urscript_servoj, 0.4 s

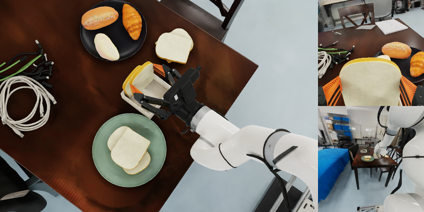R joints -4 -30 -61 1 47 8, 854 -58 169, 98 -8 -21, -11 -99 -13, 97. Camera 558 249 1429, 15 -20 -97, -81 -58 0
servoj([-0.0662, -0.5291, -1.0605, 0.0135, 0.8207, 0.1374])
rq_move(82)

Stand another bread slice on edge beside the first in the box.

servoj([-0.0708, -0.5702, -1.0750, -0.0241, 0.8750, 0.0711])
rq_move(85)
